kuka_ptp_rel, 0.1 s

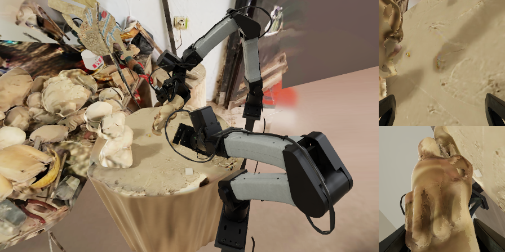R joints 27 104 65 -11 -67 73, 286 10 156, -20 93 -30, -45 -36 -82, 58. L joints -37 44 16 -9 8 44, 198 128 94, 54 -60 -59, -83 -27 -49, 91. Camera 14 753 662, 22 -76 -61, -96 -28 1

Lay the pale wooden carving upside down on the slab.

R: PTP_REL {A1 0.02, A2 0.02, A3 0.03, A4 -0.21, A5 0.07, A6 -0.13}
R: GRIP(17.6)
L: PTP_REL {A1 -1.94, A2 1.82, A3 -0.45, A4 4.52, A5 -2.67, A6 0.88}
L: GRIP(97.7)
